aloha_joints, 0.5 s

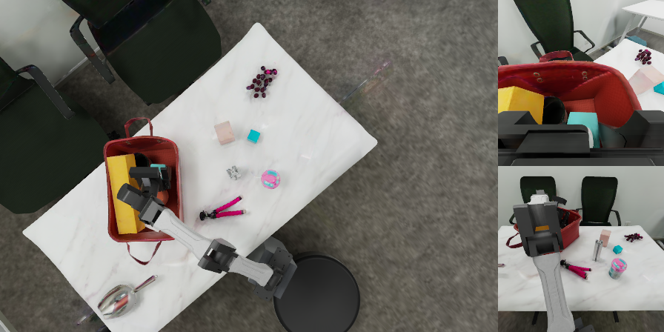R joints -4 138 129 -46 42 43, 558 -136 112, 37 -71 -60, -88 -48 2, 64. Camera 238 -241 1545, 3 -5 -100, -88 -48 0
[-0.077, 2.416, 2.252, -0.802, 0.741, 0.744, 0.86]

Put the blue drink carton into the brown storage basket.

[-0.021, 2.233, 2.219, -0.892, 0.760, 0.689, 1.00]
